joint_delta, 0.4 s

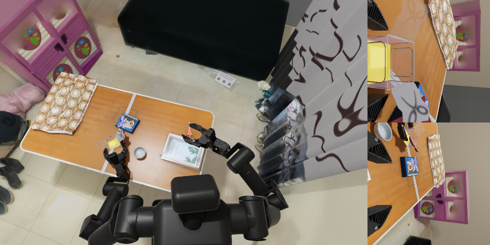R joints -6 -35 19 -134 -34 44 15, 449 3 242, 54 78 -32, 82 -57 -1, 69. L joints 19 41 -13 -92 45 -15 33, 436 477 29, 86 41 -29, 43 -90 0, 98. Camera 32 32 1317, 39 -1 -92, -1 -100 1

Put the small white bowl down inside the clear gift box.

R500500500500500500500501 L604551519393497503542499
